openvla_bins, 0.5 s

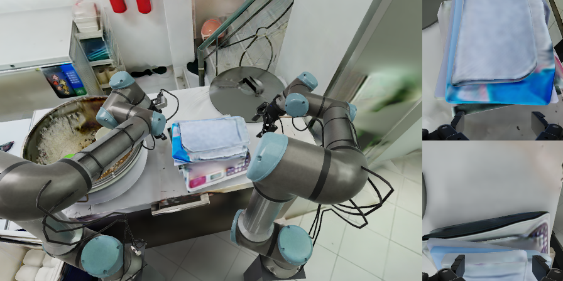R 196 -53 1127, -50 54 68, 12 82 -56, 88. L -199 -41 1103, 35 54 77, 12 79 -61, 88. Camera 1081, 1 -57 -82

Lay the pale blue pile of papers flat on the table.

128 128 128 128 128 128 21 129 139 146 128 129 127 255
